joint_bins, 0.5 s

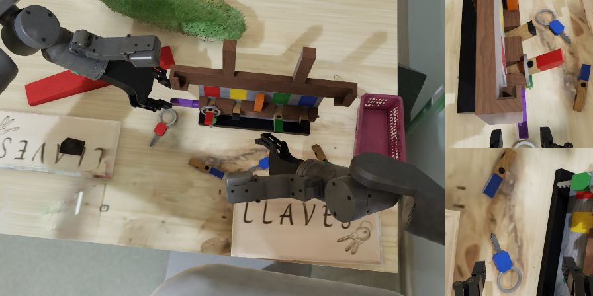R joints 64 44 -94 -124 10 48 26, 320 10 103, 30 48 -83, 85 25 45, 72. L joints -56 66 71 -88 -37 8 -65, 414 208 129, 4 -71 -71, -100 -6 0, 37. Camera 130 53 841, 27 5 -96, 17 -99 0

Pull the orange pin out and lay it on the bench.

183 100 95 136 93 114 178 255 128 128 128 128 128 128 128 126
